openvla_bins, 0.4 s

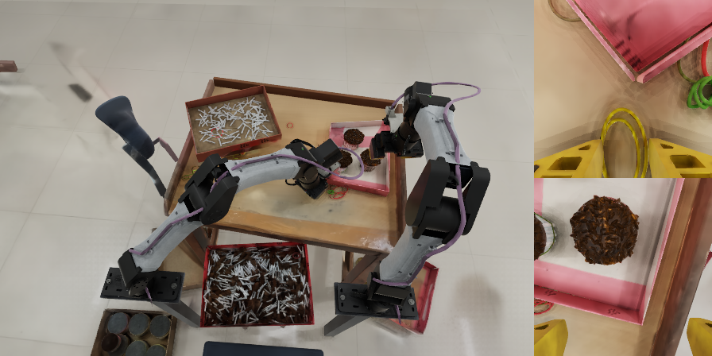R 352 -65 906, 0 35 94, 100 -2 1, 72. L 147 31 998, 25 30 92, 66 64 -39, 27. Camera 881, 0 -52 -85

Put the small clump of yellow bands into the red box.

128 128 128 128 128 128 195 128 121 117 126 127 128 52
